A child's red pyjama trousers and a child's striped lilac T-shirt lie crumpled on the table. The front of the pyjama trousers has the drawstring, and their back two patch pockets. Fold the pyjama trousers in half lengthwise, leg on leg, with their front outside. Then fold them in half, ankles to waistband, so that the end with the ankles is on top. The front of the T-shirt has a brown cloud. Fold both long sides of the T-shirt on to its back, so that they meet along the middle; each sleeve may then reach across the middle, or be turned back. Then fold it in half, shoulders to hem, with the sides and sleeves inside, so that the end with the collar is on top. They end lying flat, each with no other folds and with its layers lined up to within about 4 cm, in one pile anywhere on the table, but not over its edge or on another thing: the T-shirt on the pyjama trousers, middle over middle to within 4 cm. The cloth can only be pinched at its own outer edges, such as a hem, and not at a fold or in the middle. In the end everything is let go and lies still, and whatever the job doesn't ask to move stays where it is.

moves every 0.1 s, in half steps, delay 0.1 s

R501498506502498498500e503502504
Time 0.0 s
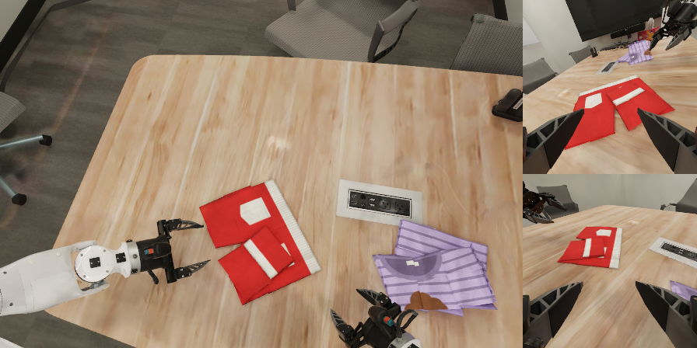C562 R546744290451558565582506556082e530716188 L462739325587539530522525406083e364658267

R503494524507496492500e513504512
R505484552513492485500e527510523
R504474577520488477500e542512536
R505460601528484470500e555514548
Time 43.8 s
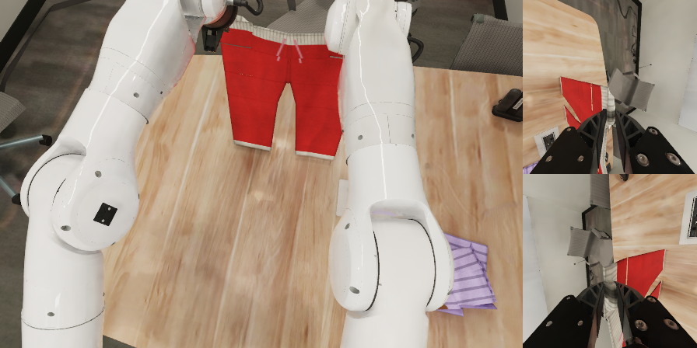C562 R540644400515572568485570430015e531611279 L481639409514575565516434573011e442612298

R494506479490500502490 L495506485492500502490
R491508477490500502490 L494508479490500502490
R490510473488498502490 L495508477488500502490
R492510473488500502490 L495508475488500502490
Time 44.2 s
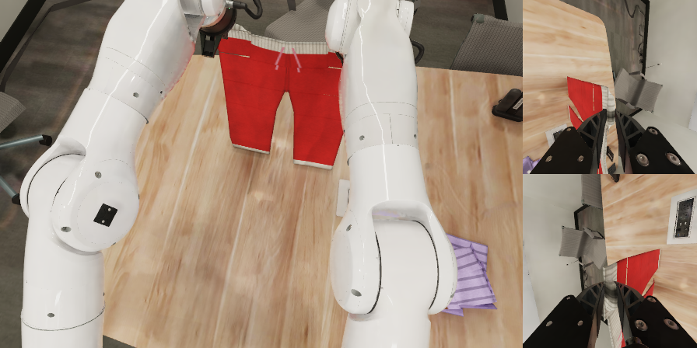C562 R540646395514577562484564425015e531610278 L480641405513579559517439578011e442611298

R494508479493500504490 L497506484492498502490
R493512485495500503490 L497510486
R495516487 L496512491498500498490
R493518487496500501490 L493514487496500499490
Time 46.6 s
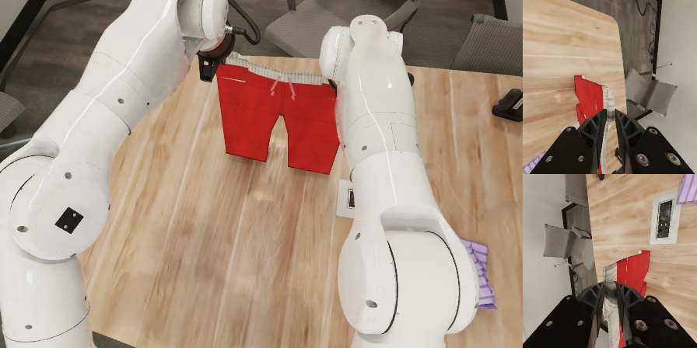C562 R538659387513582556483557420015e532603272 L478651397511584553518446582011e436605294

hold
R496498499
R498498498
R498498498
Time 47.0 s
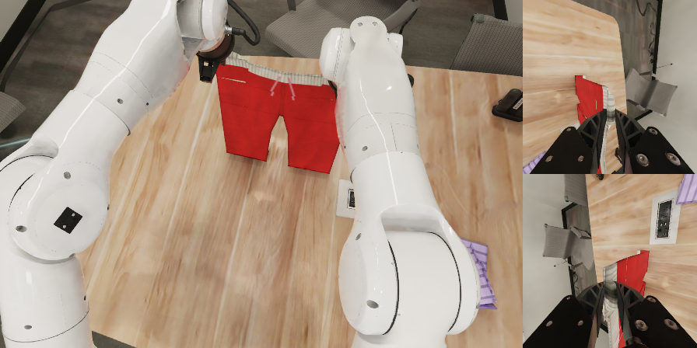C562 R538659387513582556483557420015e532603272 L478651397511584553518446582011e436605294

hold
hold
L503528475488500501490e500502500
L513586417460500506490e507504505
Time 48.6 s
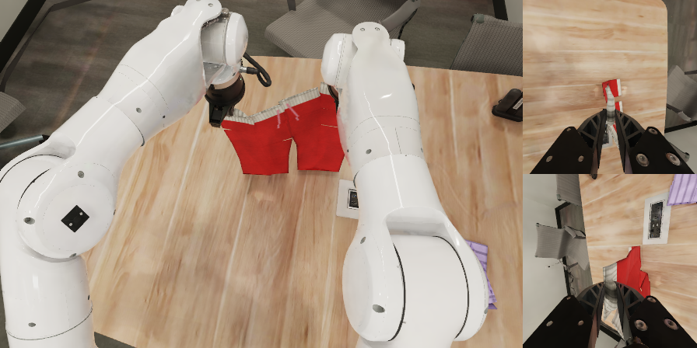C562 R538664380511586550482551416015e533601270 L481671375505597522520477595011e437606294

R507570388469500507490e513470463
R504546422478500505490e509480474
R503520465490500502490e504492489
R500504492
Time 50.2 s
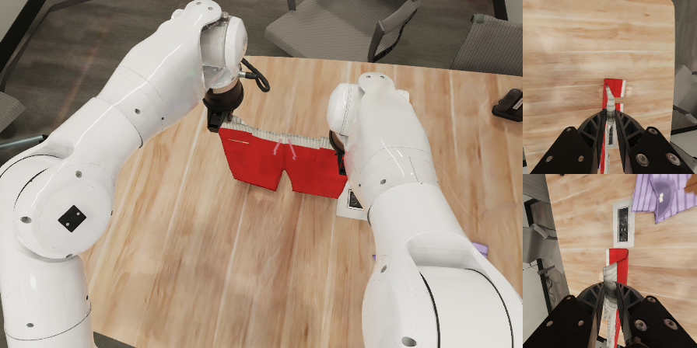C562 R538678359508593537481538409015e535593260 L480673371503598518521482596011e436606294

R491512477506500499490 L489514476492500500490
R491514477506500499490 L489514476492498500490
R489514478506500499490 L489514476490498502490
R489514476506500499490 L489514476490500502490e503492493
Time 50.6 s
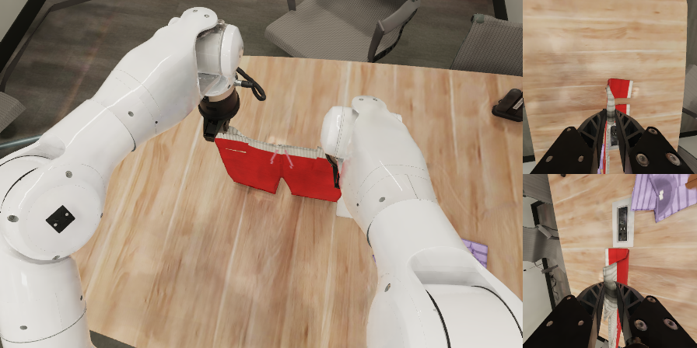C562 R536681354509591541481542411015e535591255 L478675366503599512521488597011e434604293

R491514477508500498490 L489514478492500502490e502492491
R493516477506500499490 L487516478495500503490
R491516477504500499490 L491516475492500502490
R492514479506500499490 L491516475492500502490
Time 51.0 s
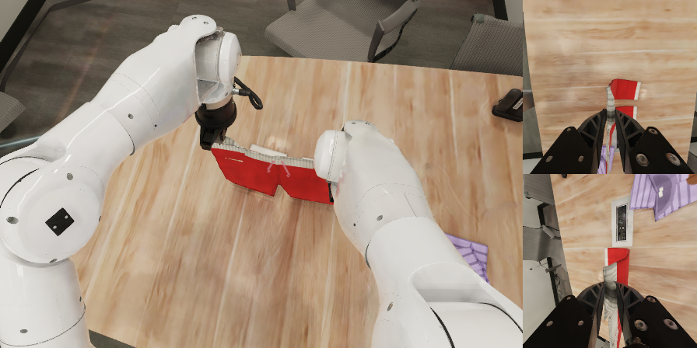C562 R534684350510589545482546413014e535589252 L476678362501600507521493598011e434603292

R491516477506500499490 L491516477492500502490
R493516477504500499490 L491516477494500501490
R494516479 L491518477
R494518479 L491518477
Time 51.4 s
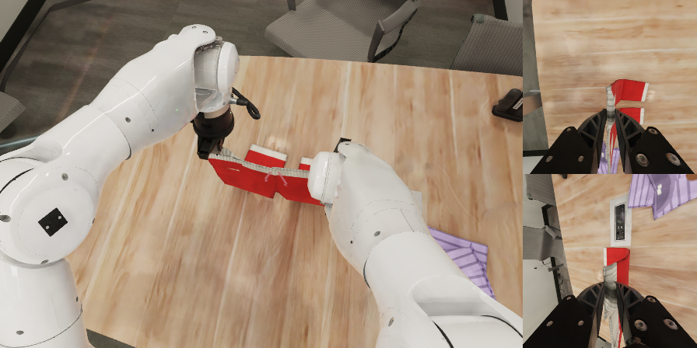C562 R533687345511587548482549415014e535587249 L474682357500600503521498598011e432603291

R494518479 L493520477
R494518479 L493518477e498488488
R494516479 L495518477498500498490e499490488
R494518479 L492518479
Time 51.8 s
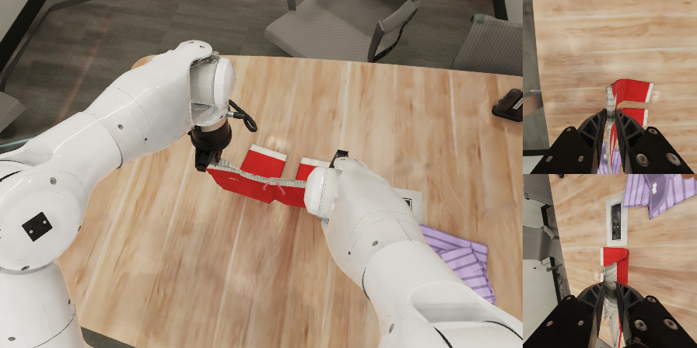C562 R532691341511587548482550415014e535587248 L473685353500600502521498598011e430601289

R494518481 L494522479
R495520478 L494520479
R495520478 L495520477
R496518480 L495520478
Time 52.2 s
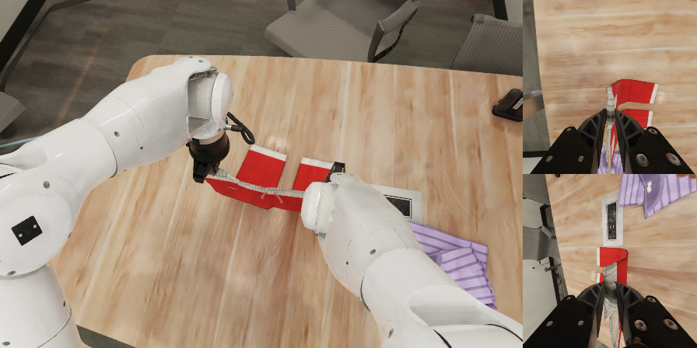C562 R531695337511587548482550415014e535587247 L472690349500600502521498598011e428599288

R494518481 L495520477498500500490
R494520479 L495520477
R495520478 L495520478
R495520478 L495520478
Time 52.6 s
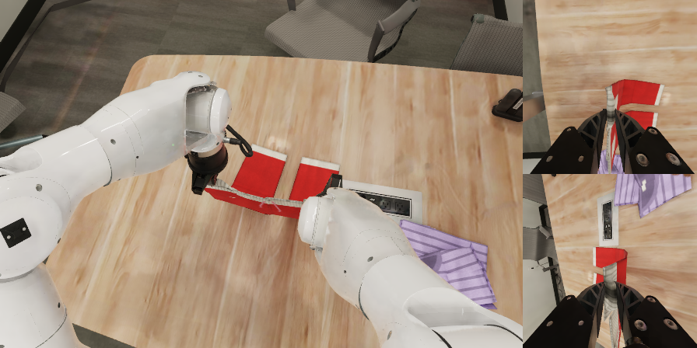C562 R530699333511587548482550415014e535587247 L471694344500600501521499598011e427598287

R496520480 L495518478
R494520479 L497518478498500498490
R494522479 L497520478
R495524478 L495520477
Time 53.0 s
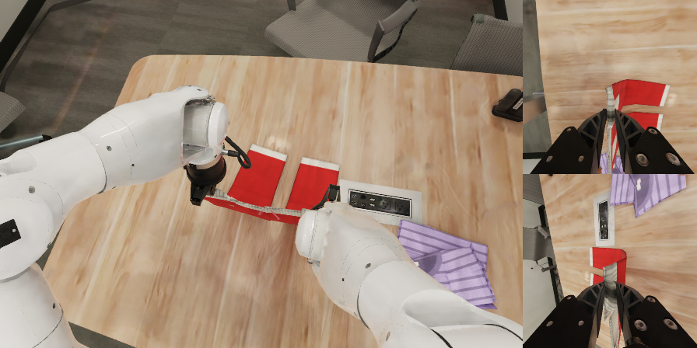C562 R529702329511587549482550415014e535587247 L470698340500600501521499598011e425598286

R495524477 L495520477
R494522479 L495520478
R494522479494500501490 L495520478
R494524479492500502490 L497520478
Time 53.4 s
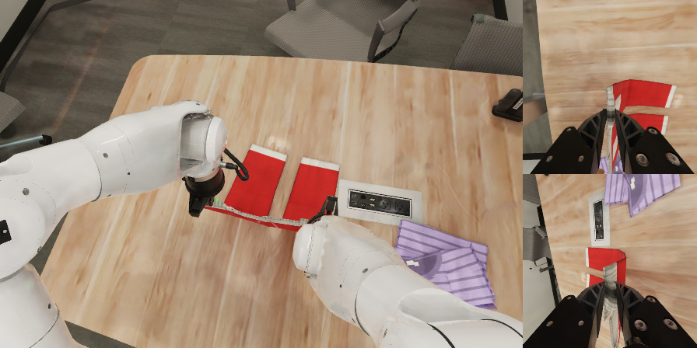C562 R528707325511587548482549415014e535587248 L469702336500600501521499598011e423598286

R494524481492498502490 L497520478
R494524481492498502490 L495520478
R496522480492500502490 L495520478
R495522478492500502490 L495520478
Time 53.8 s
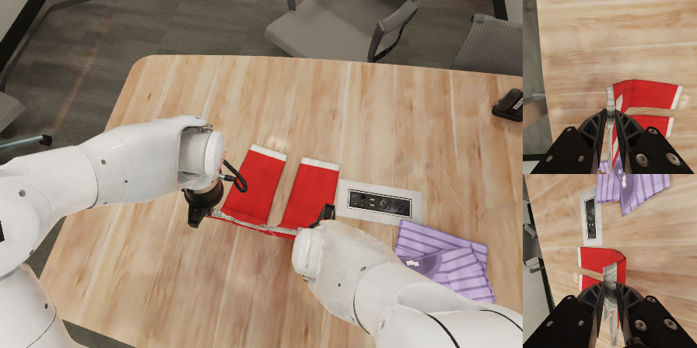C562 R527711321509589544481545412014e536588250 L468706332500600501521499598011e421598286

R495522478492500502490 L495520478
R495524478492500502490 L495520478
R496524480492500502490 L495522477
R494524481492500502490 L495522477
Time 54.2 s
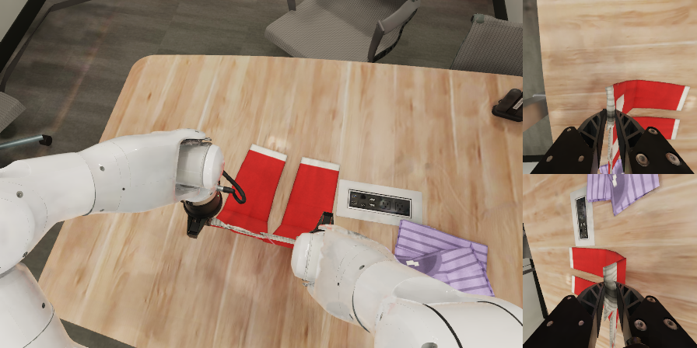C562 R527715317508592539481540410014e536589252 L468710328500600501521499598011e420598286

R494524481492500502490 L495522477
R495524478492500502490 L495522477
R494522479492500502490 L495522477
R494524479490500502490 L493522477
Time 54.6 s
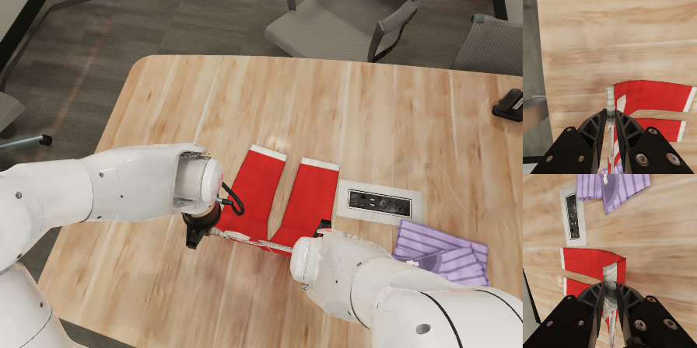C562 R526719313508594534480535409014e536590255 L467714324500600501522499598011e419599286

R494524481492498502490 L494522479
R496522482494498501490 L495524478
R496522482494500501490 L495524477
R496524480492500502490 L493524477
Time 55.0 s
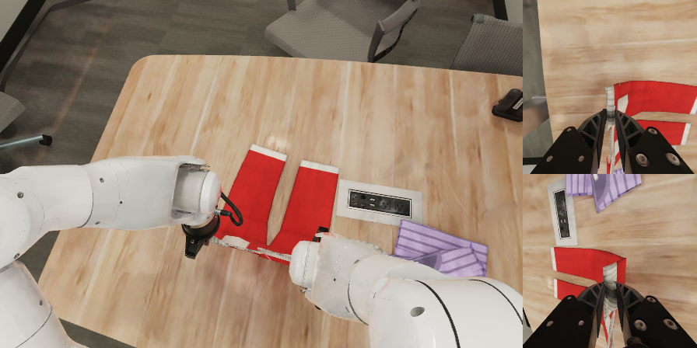C562 R525724309506595529480530407014e536592258 L466718320501600501522499598011e418600287

R496524480492500502490 L493522477
R496522480492500502490 L495522477
R496522482 L495522477
R496522482 L495524477
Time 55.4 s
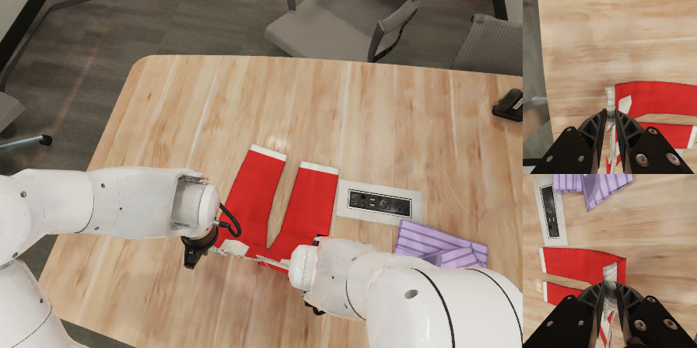C562 R524728306505597525480526405014e536594260 L465722316501600501522499598011e417601288

R496524480496500501490 L493524477
R495524478 L493524477
R496524482496500501490 L494522479
R496524480 L495522477
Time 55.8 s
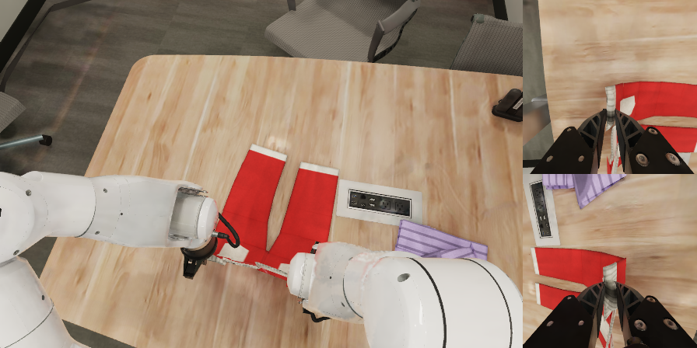C562 R523732302505597523480524405014e536596263 L464727313501600501522499598011e417602290

R496522482496500501490 L495524477
R496524480 L493524477
R496524480496500501490 L493524477
R495524478 L493522477
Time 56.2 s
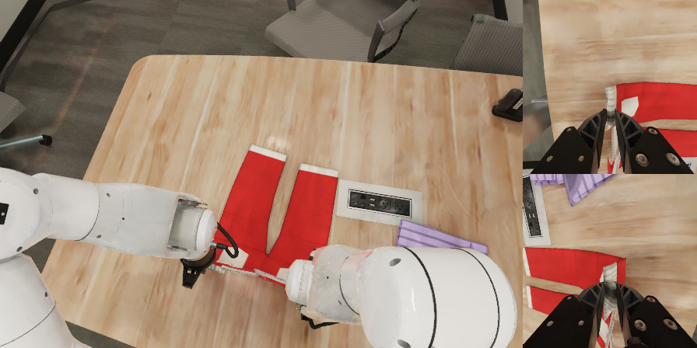C562 R523737299504598521480522405014e536599267 L464731309501600501522499598011e417604291

R496522482496500501490 L495522477
R496524480 L495522477
R496524482496500501490 L495524477
R496524480 L493524477
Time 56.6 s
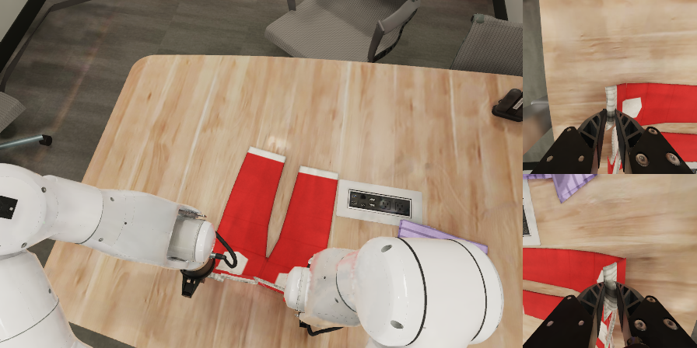C562 R522741296504598519480519404014e536602270 L463735305501600501521499598011e418606293

R496522482496500501490 L493522477
R498514488496500501527 L497514484
R499506496498500500527 L498506492
R500502500500500500520
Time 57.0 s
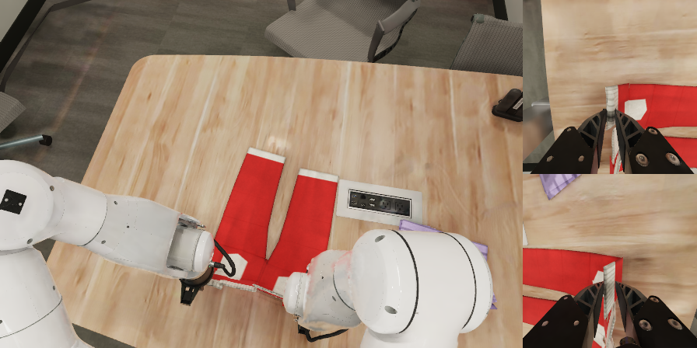C562 R521745293504599517479517404027e536604273 L462739302500600501521499598011e418608295

hold
hold
hold
hold
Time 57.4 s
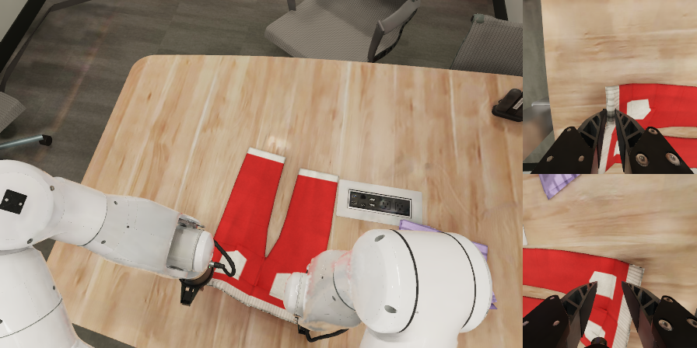C562 R521745293504599517479517404039e536604273 L462739302500600501521499598011e418608295

R500492502 L498510490496498501490
R500486502 L497520484
R500482502 L497524484496500503490
R500482500 L496522482495502503490
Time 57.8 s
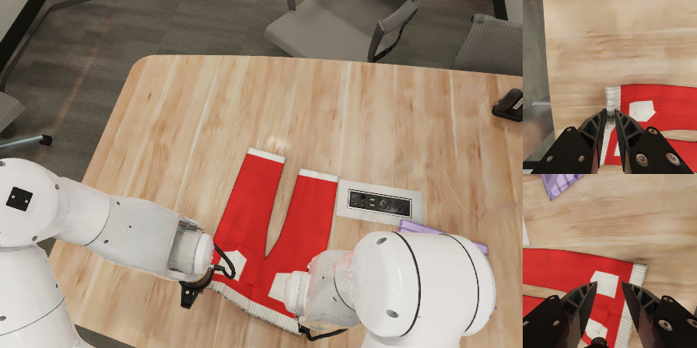C562 R522743293503599517479517404039e536603271 L461741300500600499520501598011e419610297

R500482502 L497522484
R500482502 L497524484496500501490
R500482500 L496524480
R498482500 L497524484496500501490
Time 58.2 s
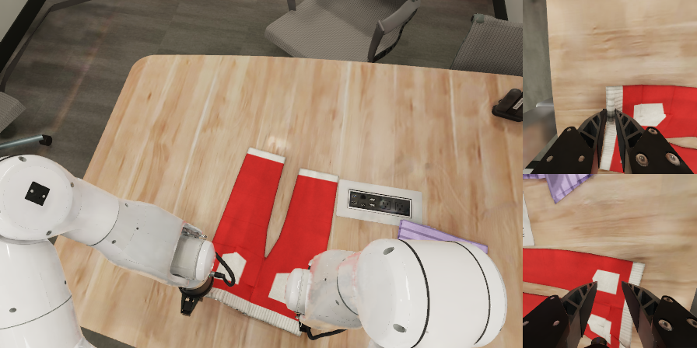C562 R522740293503599517479517404039e536600269 L461746296499600496521504598011e420613300

R498482502 L496524482
R500482502 L495524485496500501490
R500482500 L496522482
R500484500 L497520486496500501490
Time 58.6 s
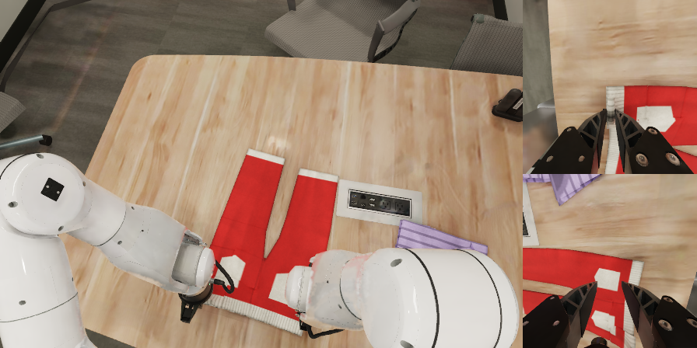C562 R522737294503599517479517404039e536598266 L460751292499600493521507598011e422617302

R500488500 L498514490
R500494500500500500495 L497506496498500500524
R500498500500500500495 L500502500500500500524
R500498498 L500500502500500500518
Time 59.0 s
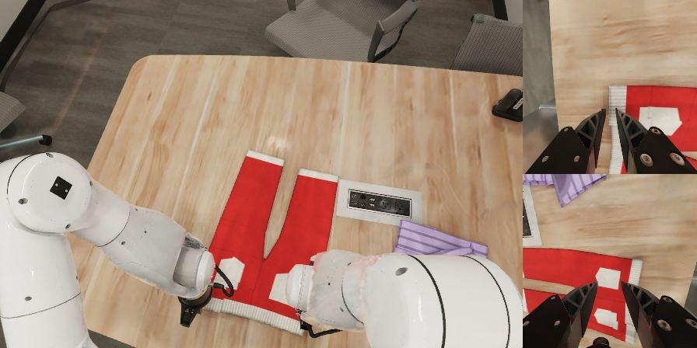C562 R522735294503599517479517404036e536596264 L460753291498600491521509597022e422619304

hold
hold
hold
hold
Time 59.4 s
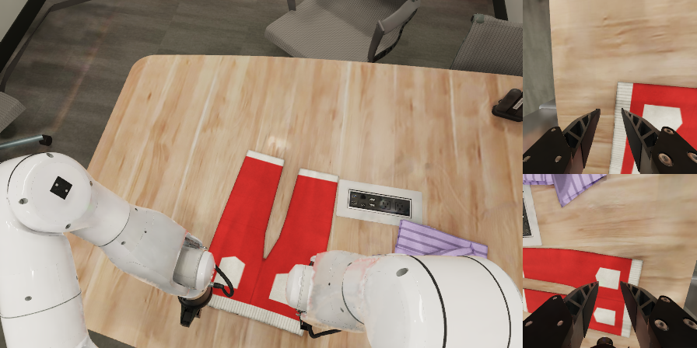C562 R522735294503599517479517404035e536596264 L459753291498600491520509597033e422619304

L501492506
L502486510
L502486512
L502486510
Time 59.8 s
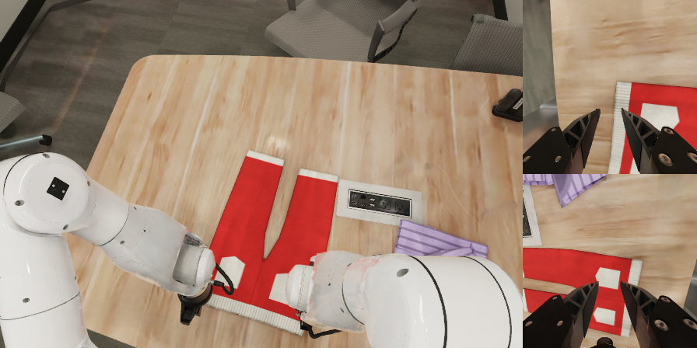C562 R522735294503599517479517404035e537596264 L460751291498600491521509597033e422618303

L502488510
L502488510
L502490510
L502490508
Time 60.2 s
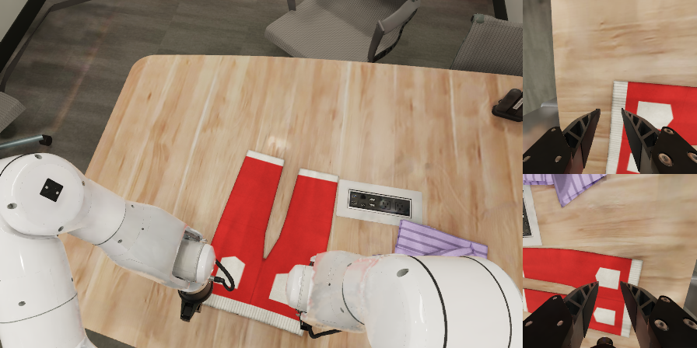C562 R522735294503599517479517404035e537596264 L460749293498600491521509597033e422616302

L502490508
L501492506
L499492506
L499492506
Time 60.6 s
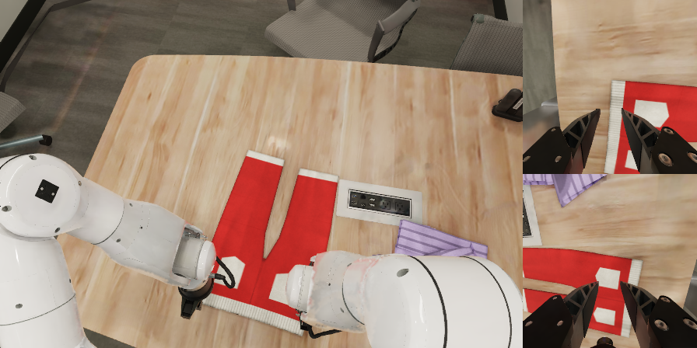C562 R522735294503599517479517404035e537596264 L460748294498600491521509597033e421615301

L499492506
L499494506
L501494506
L501492506
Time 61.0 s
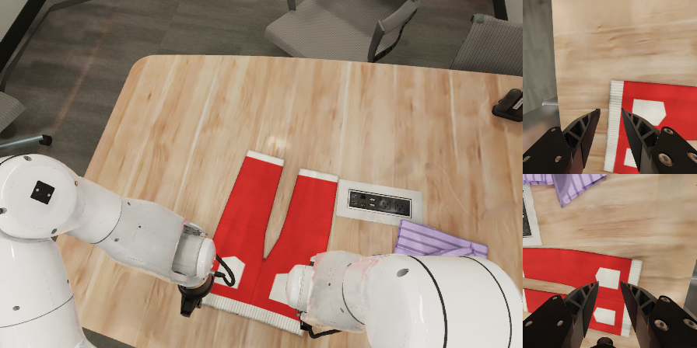C562 R522735294503599517479517404035e537596264 L461746295498600491521509597033e421614300

L501492506
L499492506
L499492506
L501496506
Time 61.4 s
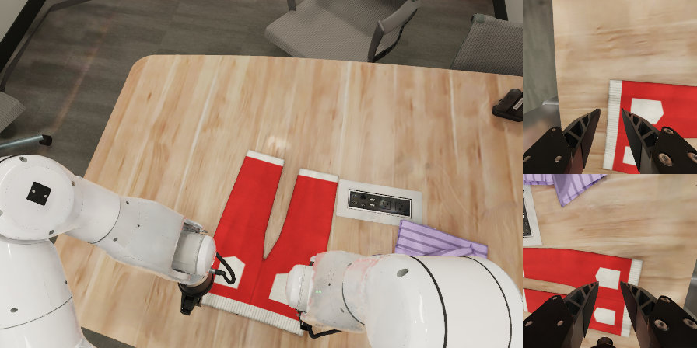C562 R522735294503599517479517404035e537596264 L461745296498600491521509597033e421613299

L501498504
hold
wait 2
R498498509500498502500e504500499
R493492534502498510500e518502498
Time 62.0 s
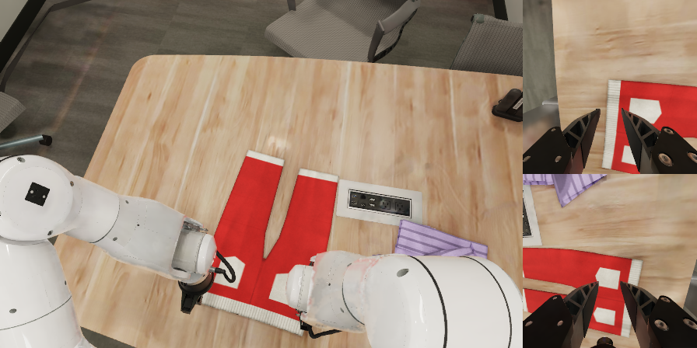C562 R522735294503599517479517404035e537596264 L461745296498600491521509597033e421612299

R490482570506498517500e536506498
R500474596508496521500e554512497
R520464612511494522500e566516494
R553458618510492520500e576522490
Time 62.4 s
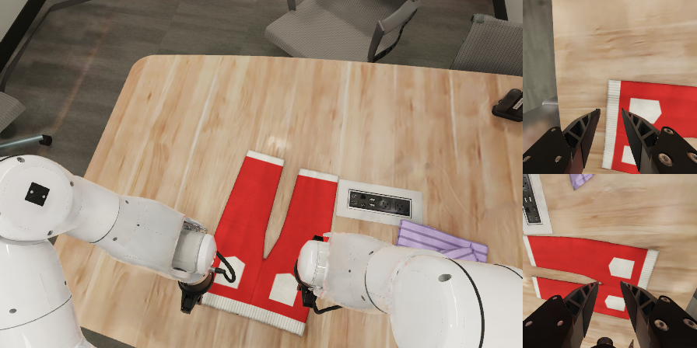C562 R520730308490597520481518403035e546598262 L461744296498600491521509597033e421612299

R595456611507490513500e583528485
R639462589505492505500e586534480
R679472563502494498500e585538476
R709486523494496489500e580544473
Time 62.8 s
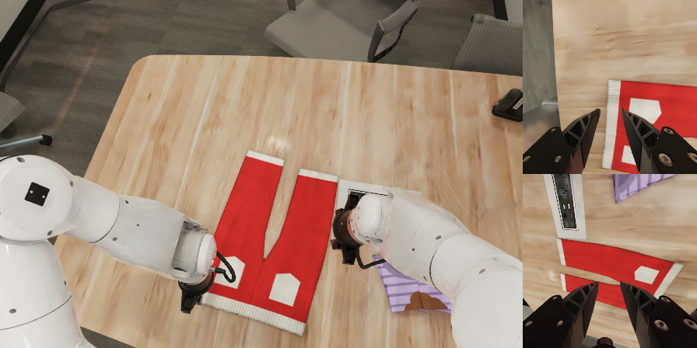C562 R542722327480595522487520403035e562604259 L461744296498600491521509597033e421612299

R726496487486500482500e573546470
R725504455482504481500e565544470
R708508432479506480500e555542470
R675510420478506482500e544536474
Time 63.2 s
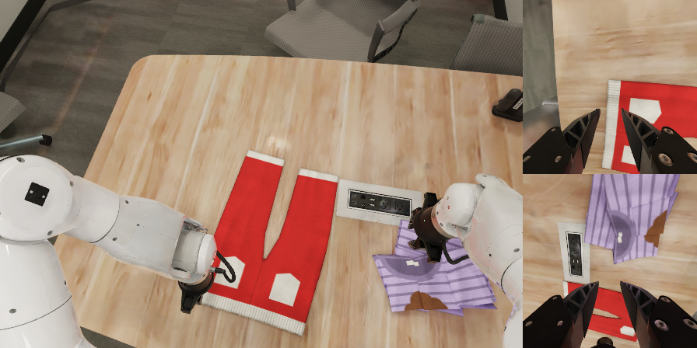C562 R586721322491599511490510401035e577612252 L461744296498600491521509597033e421612299

R630508430481504488500e531528481
R580506455488504490500e518518490
R533502483495502495500e505506497
R507502496
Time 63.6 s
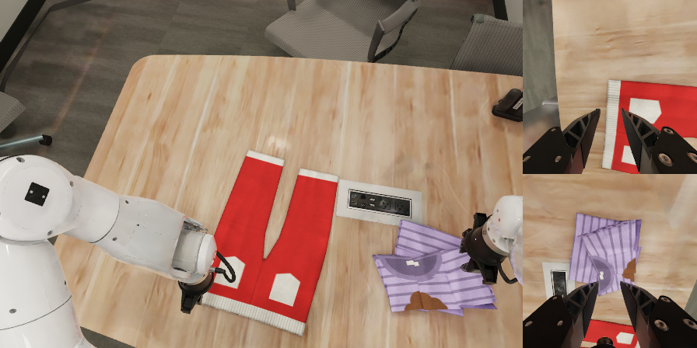C562 R609722310500600500488500401035e583617249 L461744296498600491521509597033e421612299

hold
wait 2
L511492524
L523484550
L539482567504496499500
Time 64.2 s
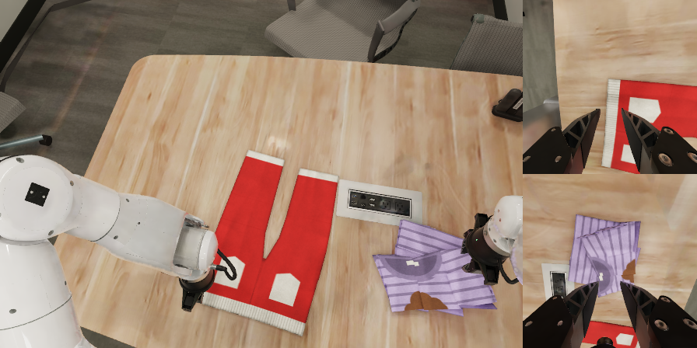C562 R609722310500600500488500401035e583617249 L462743298498600490520510597033e421612299

L546482562504492499500
L555484548501478496500
L560488541503466493500
L565490535503464493500
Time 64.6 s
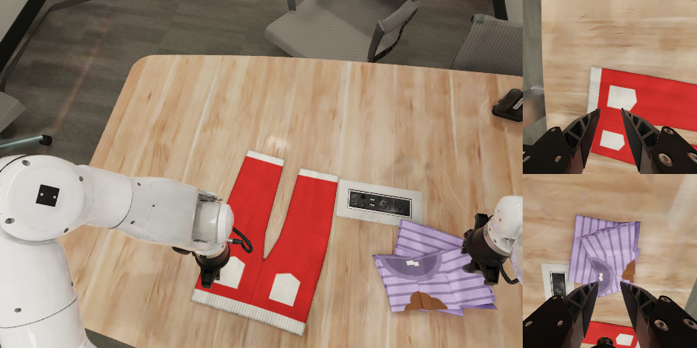C562 R610722310500600500488500401035e583617249 L472740310501600492508508599033e425613300

L568490531503464493500
L568490531505464493500
L567492529503464495500
L567496529503468495500
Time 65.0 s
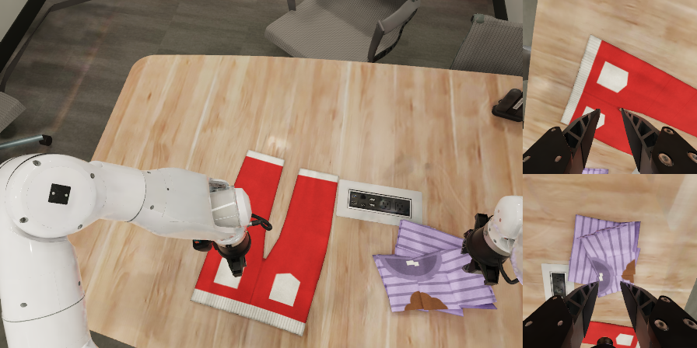C562 R610722310500600500488500401035e583617249 L485737316508600495481507598033e428616302

L568502531503470493500
L567506529503470493500
L570510530503470495500
L567512529503470495500
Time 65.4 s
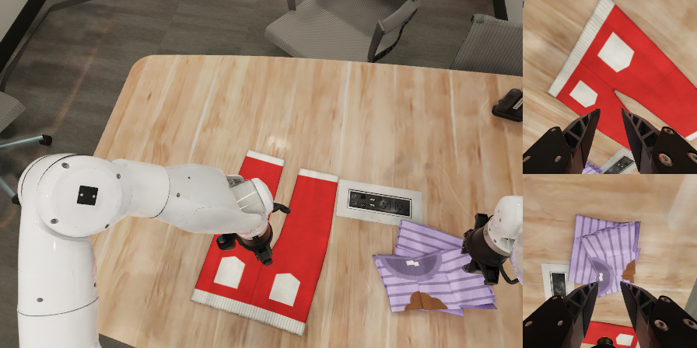C562 R610722310500600500488500401035e583617249 L499737322513599499458507591033e436619303

L565514527503470495500
L563516526503466493500
L563518526505462493500
L561522526505462493500
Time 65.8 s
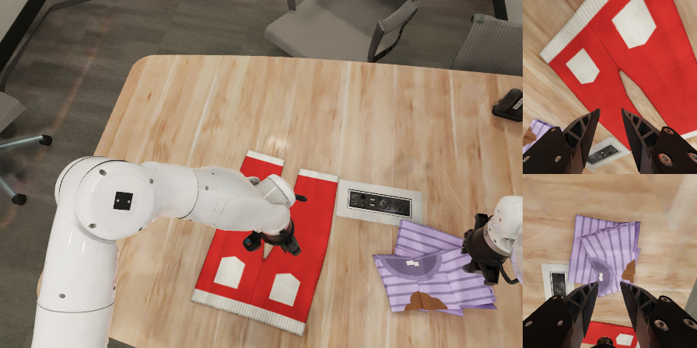C562 R610722310500600500488500401035e583617249 L512740327517599504437508577033e445623304

L563522526503464493500
L563524526503462493500
L565526527503462493500
L560526522503468495500
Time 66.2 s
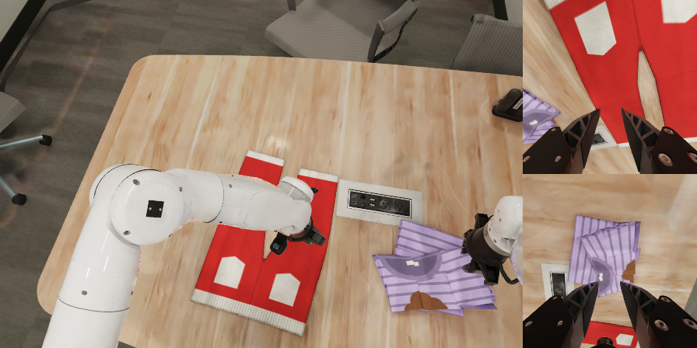C562 R610722310500600500488500401035e583617249 L524744333519597511418510557033e454630305

L551522520503474495500
L542518516501478496500
L524512509502488498500
L520508506502492498500
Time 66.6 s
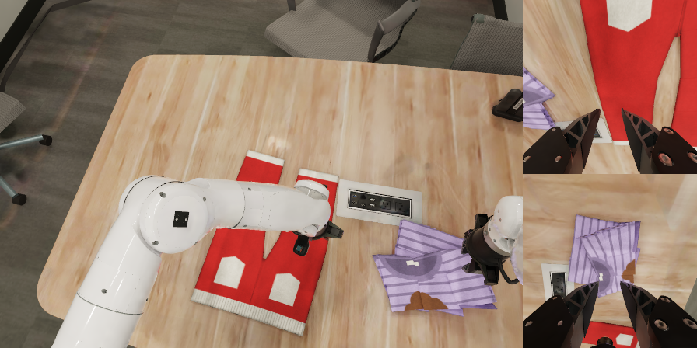C562 R610722310500600500488500401035e583617249 L533748337520597516410512541033e460638304

L520510508502490498500
L520510508502488500500e507532503
L517510505500490500500e503530504
L517506503500492498500
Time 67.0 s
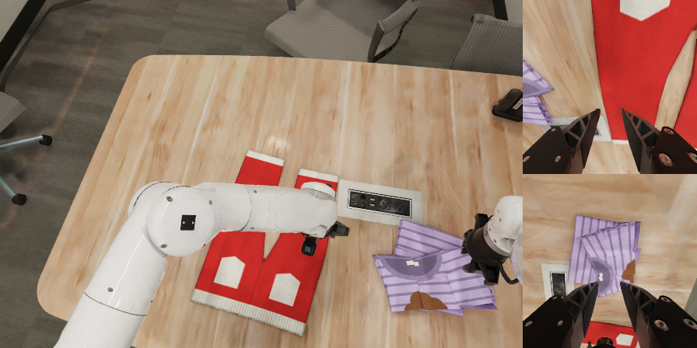C562 R610722310500600500488500401035e583617249 L537750338519596518407512535033e462642304

L511506506502494498500
L513506501500494498500
L511506502500494498500
L513506503502494500500
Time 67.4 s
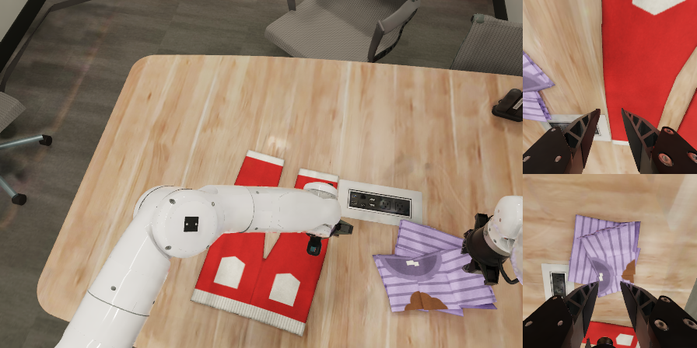C562 R610722310500600500488500401035e583617249 L539751339520596519406514531033e463645304

L508506500e496520503
L504504499e493516506
hold
hold
